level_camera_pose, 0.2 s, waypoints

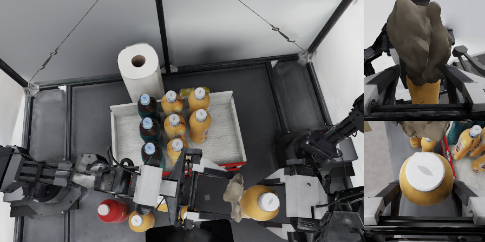R 147 569 35, -64 76 7, 7 -2 100, 65. L 84 506 41, 99 -7 -14, -14 9 -99, 57. Camera 1062, -2 94 34, 100 2 0
R537642259436576507507498600065 L521626260599493486486509401057

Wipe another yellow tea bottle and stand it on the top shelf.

R537641259435576506508499600024 L521626260599493486486509401017
